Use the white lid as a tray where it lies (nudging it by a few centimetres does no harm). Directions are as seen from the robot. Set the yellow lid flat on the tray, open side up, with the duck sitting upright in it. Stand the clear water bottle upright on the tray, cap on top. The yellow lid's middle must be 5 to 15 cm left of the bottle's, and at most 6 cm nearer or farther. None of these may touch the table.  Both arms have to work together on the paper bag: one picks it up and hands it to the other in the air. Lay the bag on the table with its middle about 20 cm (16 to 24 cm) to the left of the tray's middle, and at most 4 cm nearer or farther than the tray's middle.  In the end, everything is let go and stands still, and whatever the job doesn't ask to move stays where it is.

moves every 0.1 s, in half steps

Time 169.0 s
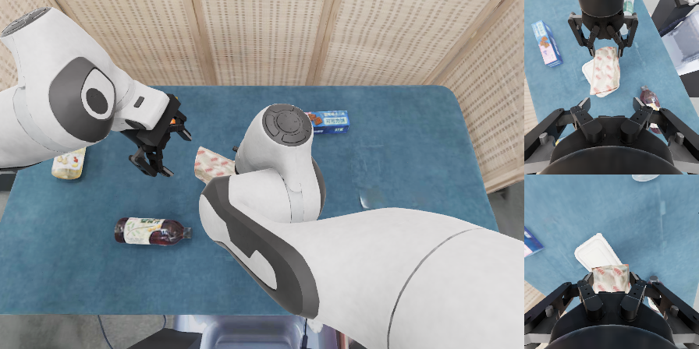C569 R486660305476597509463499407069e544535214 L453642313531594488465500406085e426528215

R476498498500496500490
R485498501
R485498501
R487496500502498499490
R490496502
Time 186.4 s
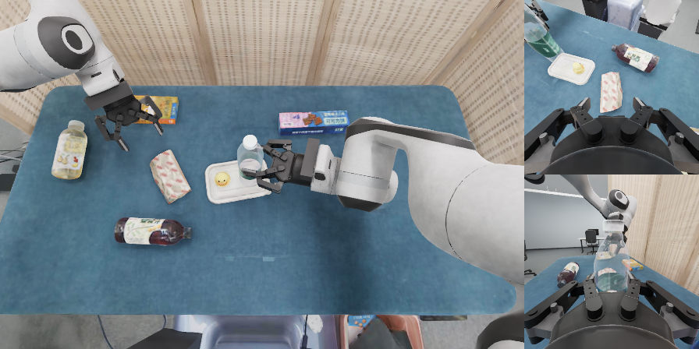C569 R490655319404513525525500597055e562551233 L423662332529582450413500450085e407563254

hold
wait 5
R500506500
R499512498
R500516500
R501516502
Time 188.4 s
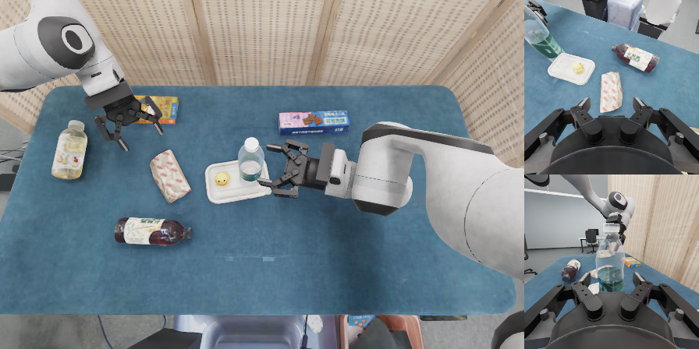C569 R500657317404513525525500597085e565551232 L423662332529582450413500450085e407563254

R559490481
R553490483
R550492484
R538494488
R530492489
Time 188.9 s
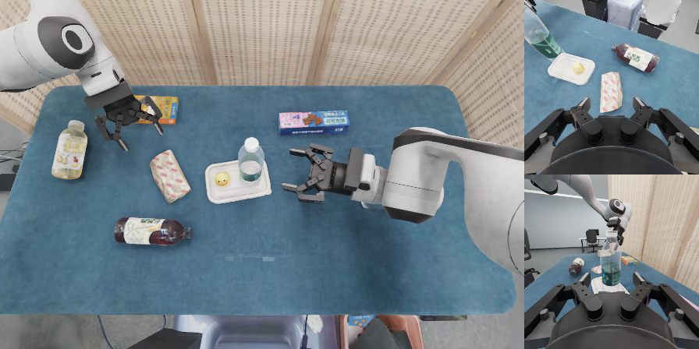C569 R513655313404513525525500597085e570549229 L423662332529582450413500450085e407563254

R524492491
R524490491
R517494494
R507490495
R505482496
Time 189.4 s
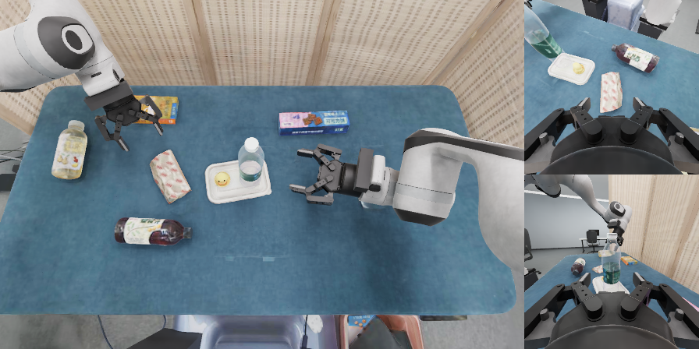C569 R517652312404512525525500597085e571547227 L423662332529582450413500450085e407563254

R499478498
R494480500
R491492499
R496498501
hold
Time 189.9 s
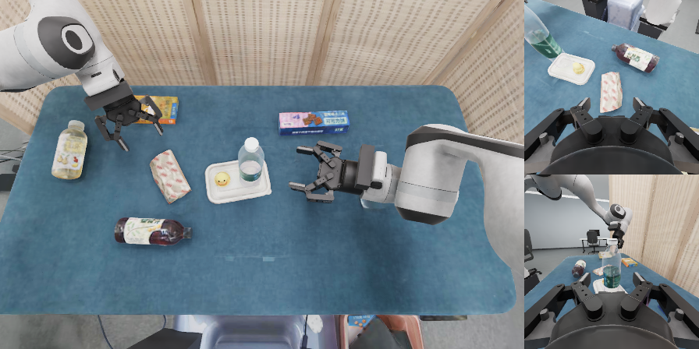C569 R516649312404513524524500597085e570545225 L423662332529582450413500450085e407563254

hold
hold
hold
hold
hold
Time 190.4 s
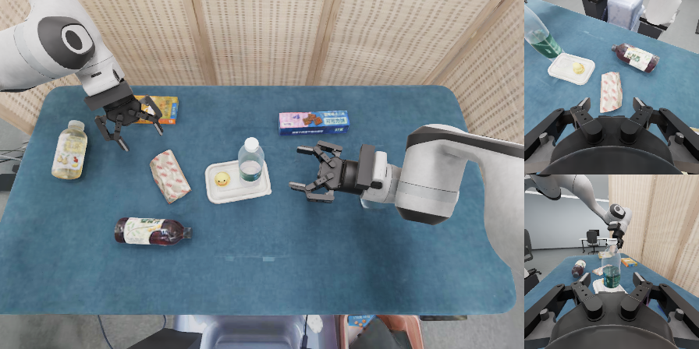C569 R516649312404513525525500597085e570545225 L423662332529582450413500450085e407563254

hold
hold
hold
hold
hold
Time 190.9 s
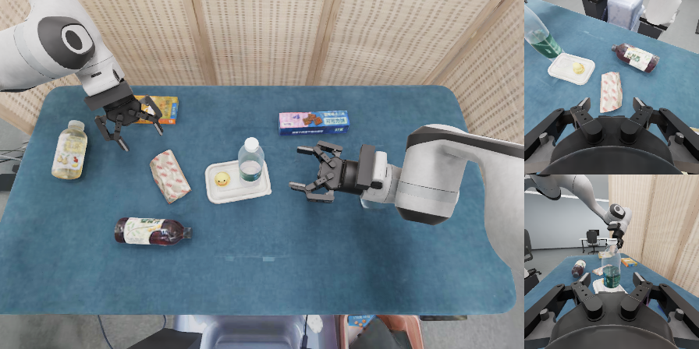C569 R516649312404513525525500597085e570545225 L423662332529582450413500450085e407563254

done
